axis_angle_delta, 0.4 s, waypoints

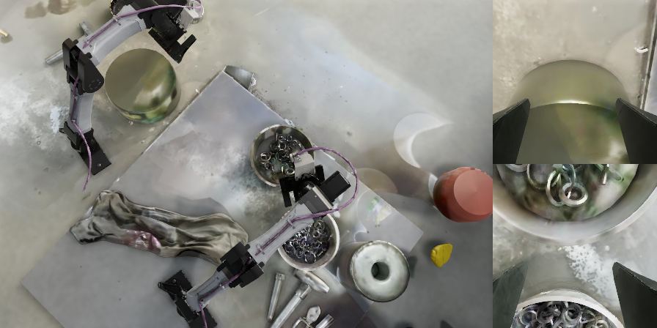R 497 -243 104, 17 53 -83, 95 -33 -1, 87. L 434 392 129, 24 1 -97, 10 -100 1, 87. Camera 246 -290 1242, 14 18 -97, 81 -59 1

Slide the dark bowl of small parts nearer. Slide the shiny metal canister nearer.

right position: -0.2 0.4 -0.5; rotation: 0.73 -0.38 0.57 1.1
left position: -0.2 0.4 -0.8; rotation: -0.07 -0.09 0.99 0.2
